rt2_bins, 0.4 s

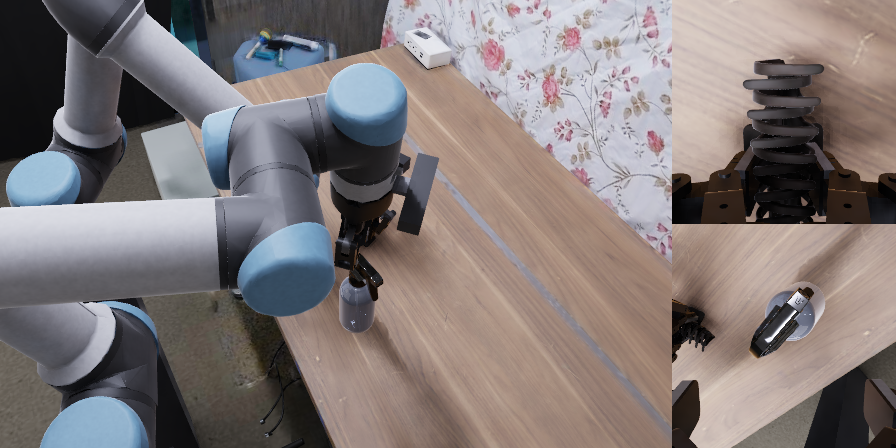R 396 -138 297, 13 27 -95, -65 -70 -29, 85. L 519 76 36, -1 0 -100, 45 -89 0, 23. Camera 140 -614 887, 29 62 -73, 91 -42 0

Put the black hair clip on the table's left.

0 128 128 128 128 128 128 0 133 167 147 128 127 61 255
